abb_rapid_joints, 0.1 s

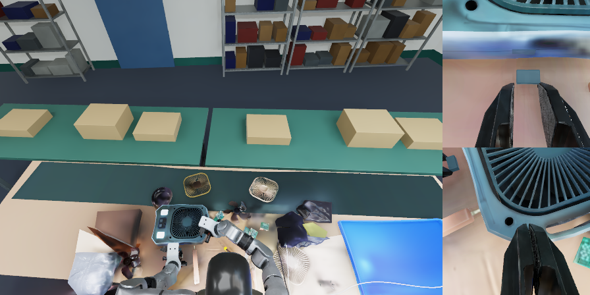R joints -68 -5 44 21 25 58 28, 306 117 78, 18 63 -76, 96 -29 -1, 0. L joints -26 91 -80 -27 -87 -21 33, 231 239 30, 70 2 -71, 5 -100 2, 19. Camera -61 10 1081, 67 3 -74, 2 -100 -2
T_ROB_R: MoveAbsJ [-67.7,-5.4,44.2,21.3,24.8,58.5,27.7], vmax, fine, tool0;
T_ROB_R: g_MoveTo 0.0;
T_ROB_L: MoveAbsJ [-26.3,90.5,-80.2,-27.4,-86.8,-21.5,33.1], vmax, fine, tool0;
T_ROB_L: g_MoveTo 18.6;

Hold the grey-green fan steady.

T_ROB_R: MoveAbsJ [-68.6,-5.2,43.9,21.5,24.7,58.5,27.7], vmax, fine, tool0;
T_ROB_L: MoveAbsJ [-26.1,90.9,-80.2,-26.9,-87.1,-21.7,32.5], vmax, fine, tool0;
T_ROB_L: g_MoveTo 0.0;
